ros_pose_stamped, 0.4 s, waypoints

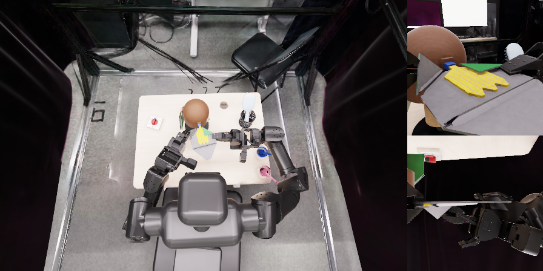R 395 -80 201, 8 100 0, -1 0 100, 2. L 419 57 221, 82 -49 -31, -27 16 -95, 0. Camera 25 1 1270, 33 -2 -94, -4 -100 1
right_pose: {position: {x: 0.3948, y: -0.0804, z: 0.2008}, orientation: {x: 0.028, y: 0.707, z: 0.706, w: 0.032}}
right_gripper: {position: 0.0019}
left_pose: {position: {x: 0.4185, y: 0.0574, z: 0.2211}, orientation: {x: -0.399, y: 0.705, z: -0.509, w: 0.290}}
left_gripper: {position: 0.0000}

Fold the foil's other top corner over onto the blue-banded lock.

right_pose: {position: {x: 0.3946, y: -0.0799, z: 0.2003}, orientation: {x: 0.028, y: 0.707, z: 0.706, w: 0.030}}
right_gripper: {position: 0.0000}
left_pose: {position: {x: 0.4079, y: 0.0346, z: 0.2431}, orientation: {x: -0.415, y: 0.740, z: -0.461, w: 0.259}}
